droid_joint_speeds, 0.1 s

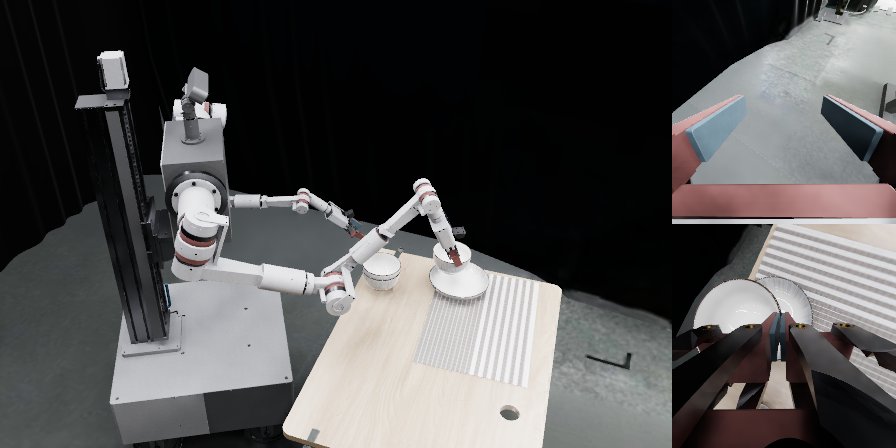R joints 161 -89 -88 -64 5 110 5, 776 -273 136, 43 11 -90, -3 -99 -13, 3. L joints -80 -87 101 -103 12 45 -17, 641 409 -222, 75 1 -66, 1 -100 -1, 78. Torso joints 301. Base. Camera 179 -1733 1318, 13 81 -56, 99 -16 0

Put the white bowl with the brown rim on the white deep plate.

[0.04, 0.01, 0.02, 0.25, -0.02, -0.18, -0.04, 1.00, 0.00, 0.00, 0.00, 0.00, 0.00, 0.00, 0.00, 0.00, 0.000, 0.000, 0.000, 0.00]
